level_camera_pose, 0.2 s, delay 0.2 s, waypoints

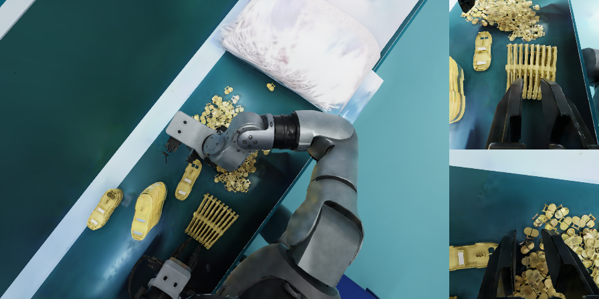R -65 713 111, -42 87 26, 52 0 85, 24. L -64 687 -109, 48 52 71, 83 -1 -55, 17. Camera 759, 0 99 13, 100 0 0
R484678278458587526552500585024 L484672223548552571583499445017

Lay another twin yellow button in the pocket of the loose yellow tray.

R484682279465588531567500574023
